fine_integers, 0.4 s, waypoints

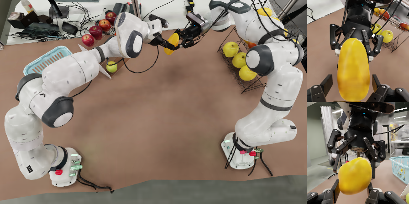R 523 -182 369, -52 85 -7, 85 52 -7, 51. L 508 -155 381, 19 -65 -73, -77 -56 30, 78. Camera -160 -21 1158, 40 -2 -92, -9 -100 -2
52326,-18190,36936,-8820,-14473,-7157,5113,50756,-15462,38052,22815,-10097,6294,7833

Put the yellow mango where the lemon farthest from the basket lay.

52301,-18203,36908,-8838,-14480,-7165,1199,51054,-15656,37844,22878,-9976,6400,7810
